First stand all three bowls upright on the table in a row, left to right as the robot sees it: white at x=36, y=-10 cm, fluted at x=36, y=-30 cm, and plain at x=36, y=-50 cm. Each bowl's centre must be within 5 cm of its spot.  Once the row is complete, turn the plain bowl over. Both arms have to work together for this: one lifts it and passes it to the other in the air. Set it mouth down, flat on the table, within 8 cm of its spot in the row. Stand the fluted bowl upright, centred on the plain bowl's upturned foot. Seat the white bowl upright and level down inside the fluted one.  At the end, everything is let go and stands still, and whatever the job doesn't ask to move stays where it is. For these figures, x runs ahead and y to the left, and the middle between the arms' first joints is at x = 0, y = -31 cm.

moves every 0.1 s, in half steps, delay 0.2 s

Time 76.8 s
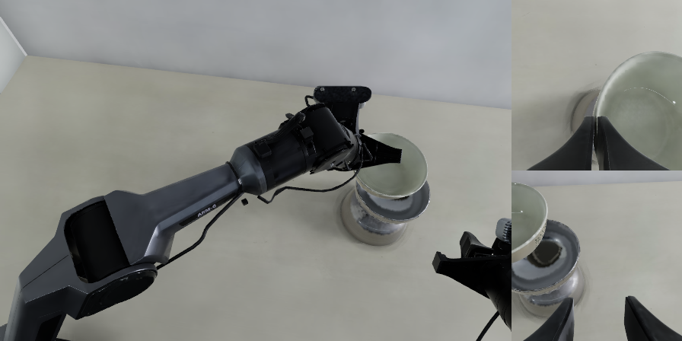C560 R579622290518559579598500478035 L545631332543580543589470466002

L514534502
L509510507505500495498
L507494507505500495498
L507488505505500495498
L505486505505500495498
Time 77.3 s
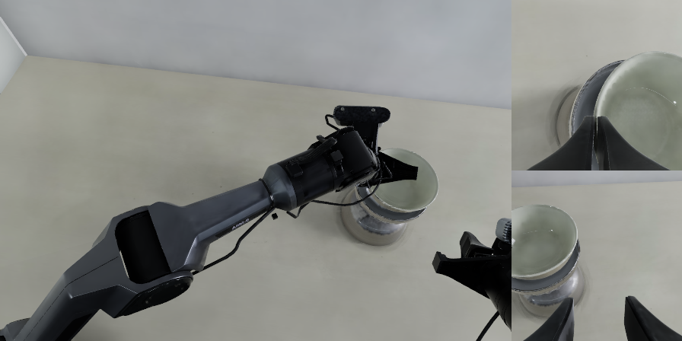C560 R579622290518559579598500478035 L551639330541581542590472467002

L505486507505500495498
L503488506506500497498
L502490502
L500494500
L500494498
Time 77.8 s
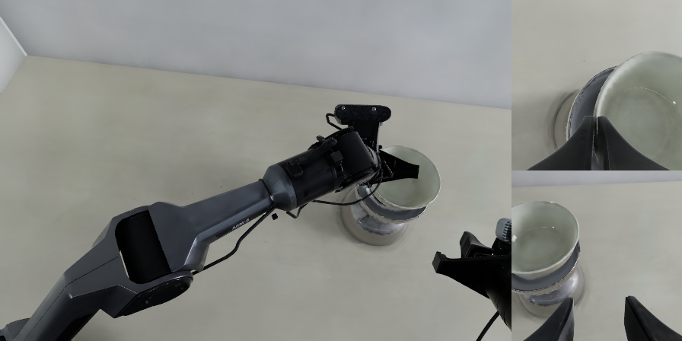C560 R579622290518559579598500478035 L551639331542579544590471467002

L502494498
L502494498
L502494498
L500494498
L500496500
hold
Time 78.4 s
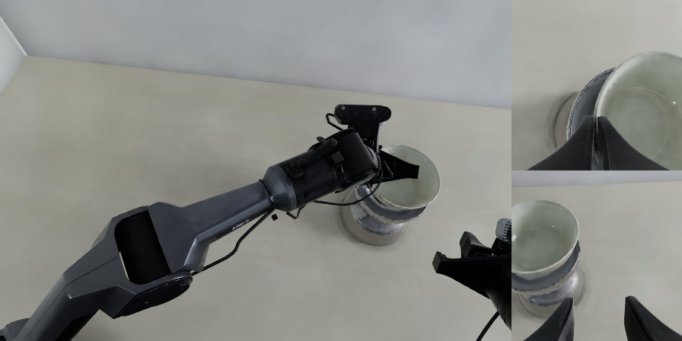C560 R579622290518559579598500478035 L551639331542579545590471466002

hold
hold
L500512500497500496498
L498522498497500494498
L498528498497500492498
L498526500497500492498
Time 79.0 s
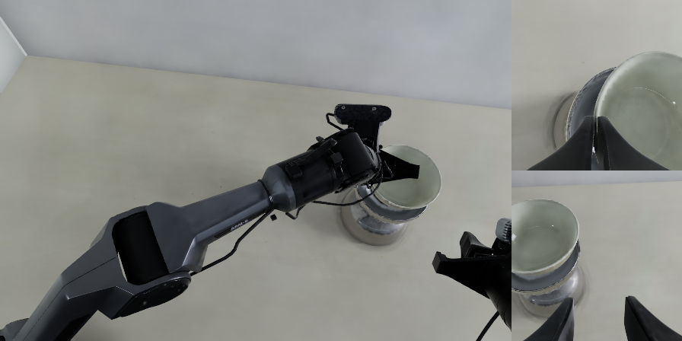C560 R579622290518559579598500478035 L551639330543579544589471466002

L498518502497500492498
L498514502497498494498
L499514504
L499518504
L497516505
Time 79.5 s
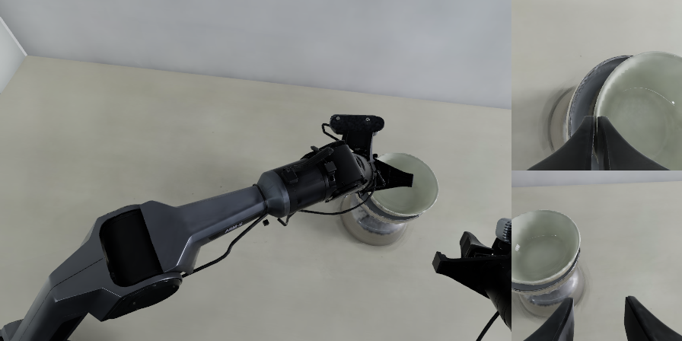C560 R579622290518559579598500478035 L551643329546578543588468465002

L497512505
L497508505
L497506505
L497506507
L497506507
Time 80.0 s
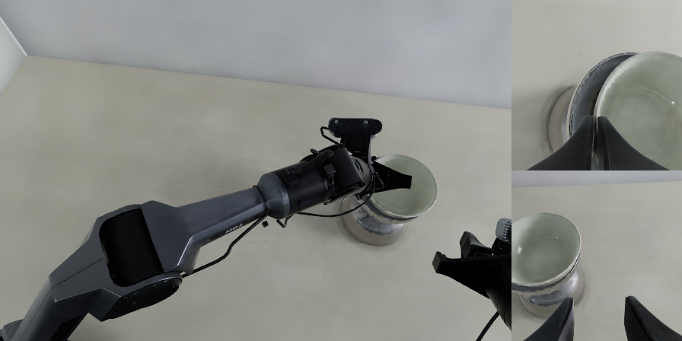C560 R579622290518559579598500478035 L552644329546577543588466466002

L497506505
L498506502
L498504500
hold
L500502500500500500514
L500500500500500500514
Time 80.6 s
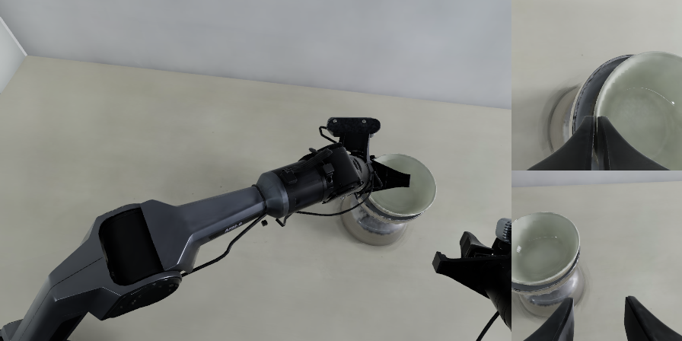C560 R579622290518559579598500478035 L551645330546577543588466467002

L498498498500500500510
L495500497
L486482490
L479466481
L467446471
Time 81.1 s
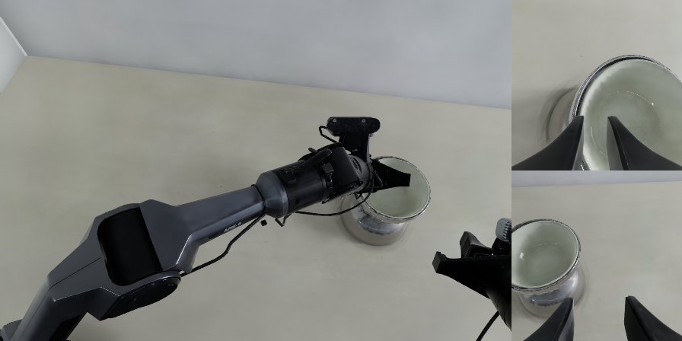C560 R579622290518559579598500478035 L551644330547577543588466467015

L457432462
L459440462497500505520
L466450463497502507520
L477478473497502507510
L487500480497502507500
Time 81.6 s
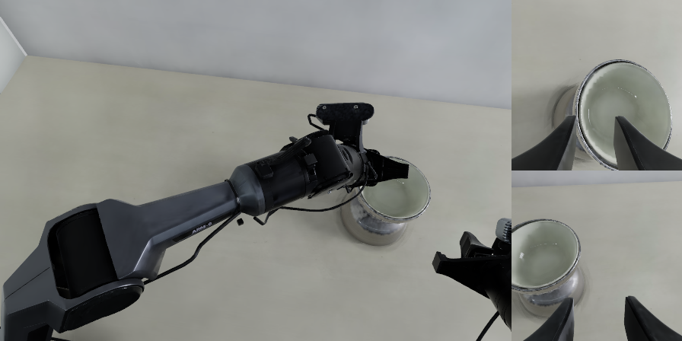C560 R579622290518559579598500478035 L545630326548575545587464467030

L494512485497502507500
L496516486497502507500
L498512486497502507500
L498512488497502507500
L498510490
